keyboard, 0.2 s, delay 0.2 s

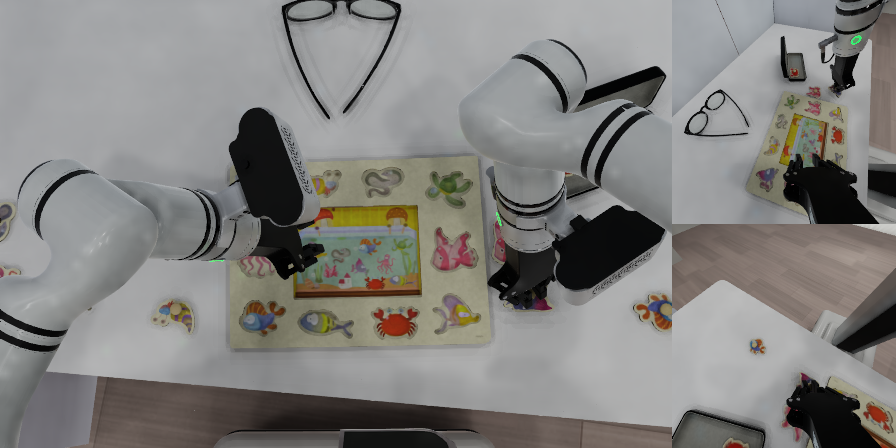R 182 807 108, 20 93 -32, -85 0 -53, 12. L -61 769 165, 40 91 14, 33 0 -94, 26. Camera 852, -4 97 23, 100 4 0

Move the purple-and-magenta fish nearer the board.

R> a3 f5 w1 q14 x12 L> x2
